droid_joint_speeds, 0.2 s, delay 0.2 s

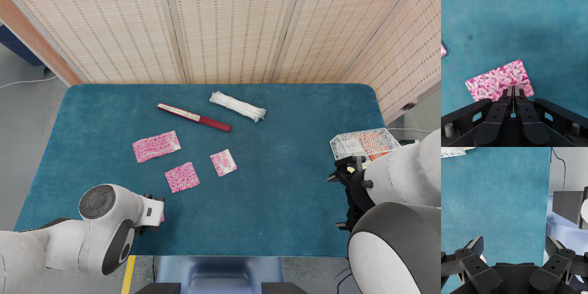R joints -1 -41 0 -154 1 113 45, 331 -253 317, 1 2 -100, -100 2 -1, 85. L joints 1 8 -2 -167 7 174 44, 330 239 21, 0 1 -100, -99 12 1, 2. Camera 268 -13 763, 39 1 -92, -1 -100 -1

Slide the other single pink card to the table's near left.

[0.00, 0.00, 0.00, 0.00, 0.00, 0.00, 0.00, 0.00, 0.00, 0.00, 0.00, 0.00, 0.00, 0.00, 0.00, 1.00]
